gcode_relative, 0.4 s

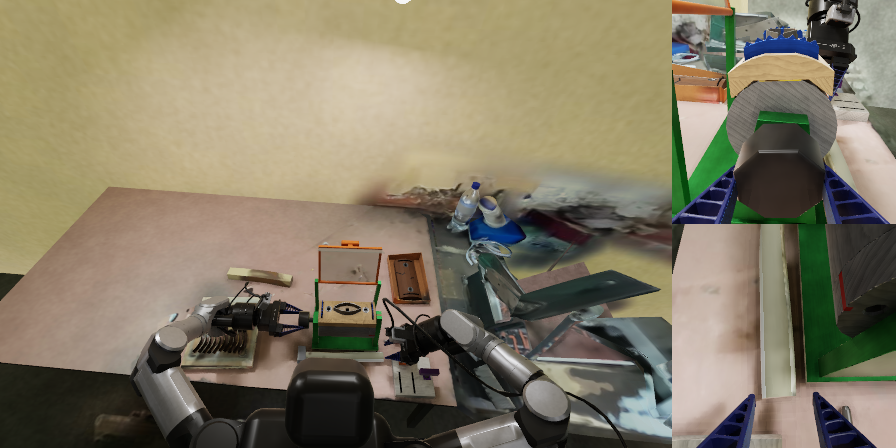R 326 -210 62, 3 66 -75, 100 0 5, 41. L 405 73 106, 0 -100 0, -100 0 10, 54. Camera -91 -22 1077, 70 -1 -71, 2 -100 3

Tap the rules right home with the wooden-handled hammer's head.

T1 G91 G1 X-5.2 Y5.6 Z-4.3 A-1.2 B-0.7 C0.6 S40.5
T2 G91 G1 X0.0 Y0.0 Z0.0 A0.0 B0.0 C0.0 S29.6
